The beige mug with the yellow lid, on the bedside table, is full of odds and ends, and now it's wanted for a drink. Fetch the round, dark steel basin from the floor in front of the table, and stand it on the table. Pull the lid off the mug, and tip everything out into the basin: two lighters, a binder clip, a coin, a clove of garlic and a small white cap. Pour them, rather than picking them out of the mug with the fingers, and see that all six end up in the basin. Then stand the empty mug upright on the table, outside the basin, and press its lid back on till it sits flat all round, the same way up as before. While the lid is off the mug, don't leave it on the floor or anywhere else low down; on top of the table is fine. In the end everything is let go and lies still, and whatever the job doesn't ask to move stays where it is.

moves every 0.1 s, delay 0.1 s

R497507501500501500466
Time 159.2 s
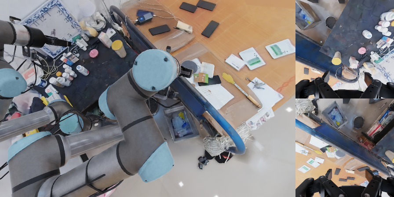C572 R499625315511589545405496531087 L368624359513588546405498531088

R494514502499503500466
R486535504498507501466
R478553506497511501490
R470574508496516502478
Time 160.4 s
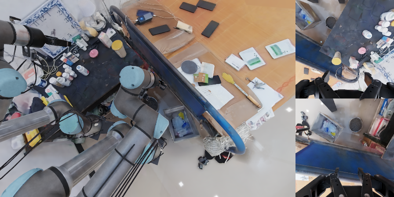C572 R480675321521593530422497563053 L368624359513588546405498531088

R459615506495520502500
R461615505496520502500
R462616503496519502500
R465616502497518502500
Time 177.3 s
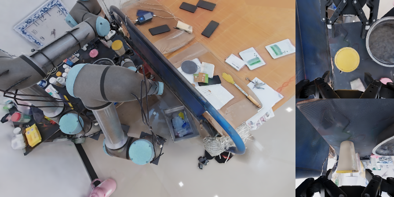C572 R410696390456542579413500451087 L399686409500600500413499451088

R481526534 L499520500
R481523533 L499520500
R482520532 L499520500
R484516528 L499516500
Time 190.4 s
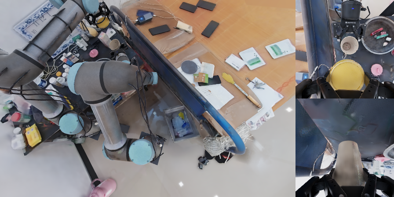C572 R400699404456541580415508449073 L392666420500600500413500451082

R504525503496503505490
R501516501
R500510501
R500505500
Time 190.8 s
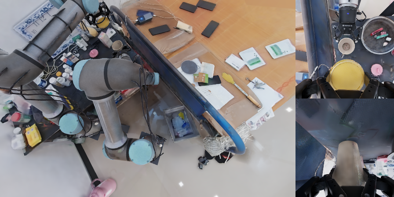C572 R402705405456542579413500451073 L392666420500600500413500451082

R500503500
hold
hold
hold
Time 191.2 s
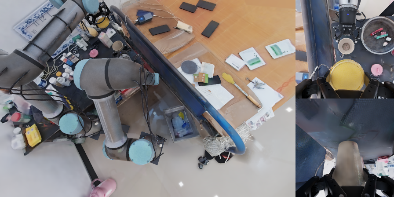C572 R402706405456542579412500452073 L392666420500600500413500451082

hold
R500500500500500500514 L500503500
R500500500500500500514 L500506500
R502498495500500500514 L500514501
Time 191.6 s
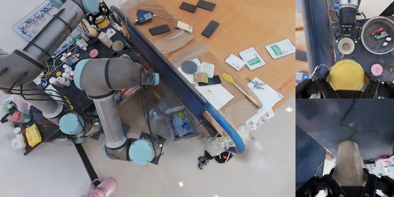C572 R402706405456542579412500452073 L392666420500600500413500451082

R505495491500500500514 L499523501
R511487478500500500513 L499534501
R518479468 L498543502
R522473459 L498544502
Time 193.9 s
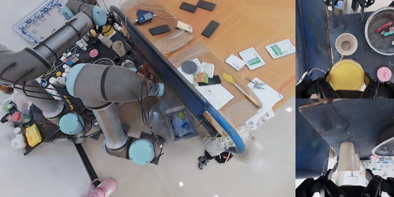C572 R411696388456542579412500452087 L392684420499600499413499451082

L528524450
L532532443
L526536453
L519538465
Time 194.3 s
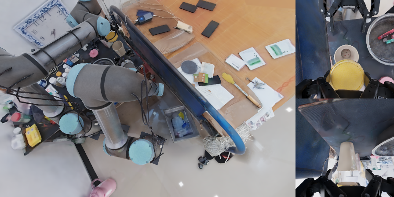C572 R411696388456542579412500452087 L398690410499600499413499451082

L512532479
L507525488
L504518494
L502515497
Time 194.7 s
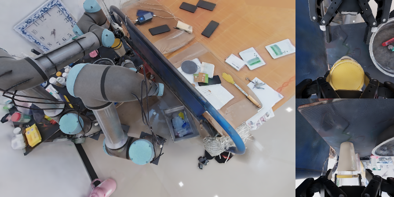C572 R411696388456542579412500452087 L402698403500600500413500451082

L501511499
L501508499
L501505500
L501503499
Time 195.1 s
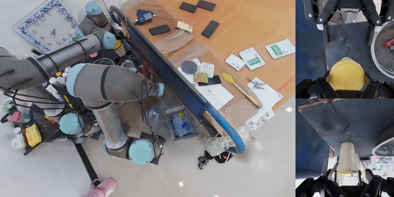C572 R411696388456542579412500452087 L402700403500600500413500451082

L501503499
L500503499
L500503499
L500502499
L500502499
L500502499
L500502499
L500502499500500500514
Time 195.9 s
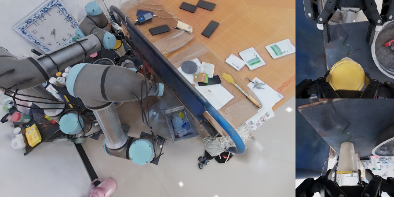C572 R411696388456542579412500452087 L402701403500600500413500451082

L500502499500500500506
L500496499500500500506
L500491499500500500506
L500475499500500500506
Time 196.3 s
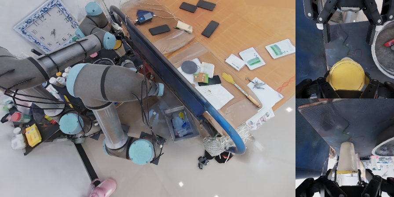C572 R411696388456542579412500452087 L402701403500600500413500451085

L501459500
L501446501
L501439501
L501446500
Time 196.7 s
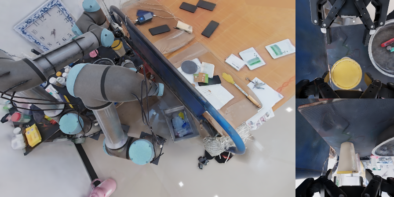C572 R411696388456542579412500452087 L402694402500600500413500451088

L501454500
L501468500
L501479500
L501487500
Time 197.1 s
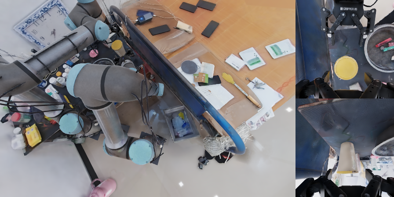C572 R411696388456542579412500452087 L402683402500600500413500451088

L501492500
L501495500
L501498500
hold
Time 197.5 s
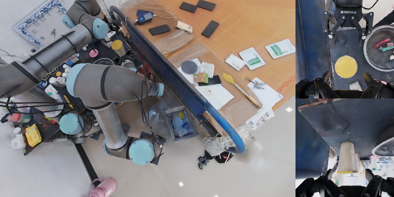C572 R411696388456542579412500452087 L402680402500600500413500451088

hold
L500502501
L500502501
L500502500
L499502500
L499502500
L499503500
L499502500
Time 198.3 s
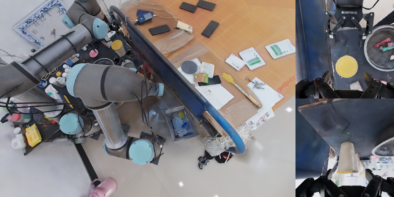C572 R411696388456542579412500452087 L402680403500600500413500451088

hold
hold
hold
hold
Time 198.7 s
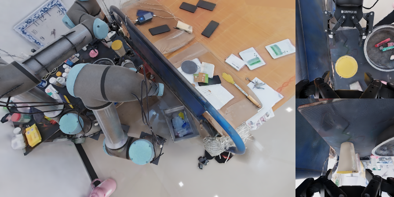C572 R411696388456542579412500452087 L402681403500600500413500451088

hold
hold
hold
hold
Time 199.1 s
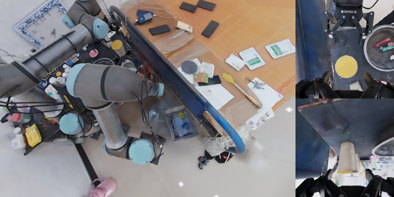C572 R411696388456542579412500452087 L402681403500600500413500451088

hold
hold
hold
hold
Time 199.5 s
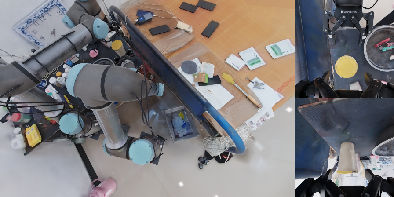C572 R411696388456542579412500452087 L402681403500600500413500451088

hold
hold
hold
hold
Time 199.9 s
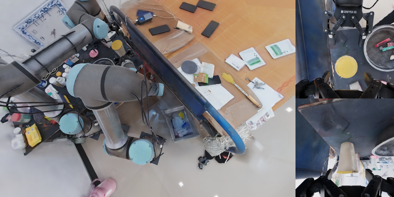C572 R411696388456542579412500452087 L402681403500600500413500451088

done
